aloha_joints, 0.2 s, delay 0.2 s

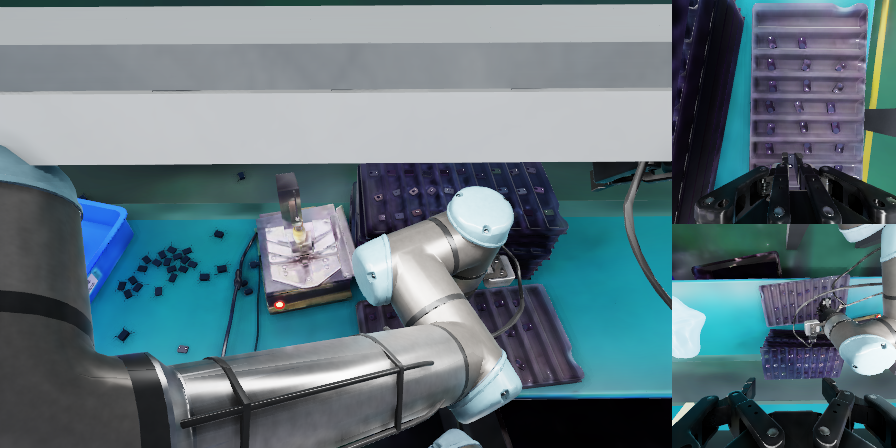R joints 44 -126 109 -94 -71 -42, 370 -377 424, 46 -2 -89, 2 100 -1, 88. L joints 24 -60 93 -124 -90 -163, 379 -231 54, 0 0 -100, -99 -12 0, 12. Camera 74 -57 758, 59 -1 -81, -1 -100 0
[0.410, -1.041, 1.630, -2.159, -1.568, -2.847, 0.14, 0.764, -2.195, 1.909, -1.641, -1.245, -0.726, 1.00]

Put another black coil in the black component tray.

[0.406, -1.003, 1.631, -2.198, -1.568, -2.845, 0.00, 0.764, -2.195, 1.909, -1.641, -1.245, -0.726, 1.00]
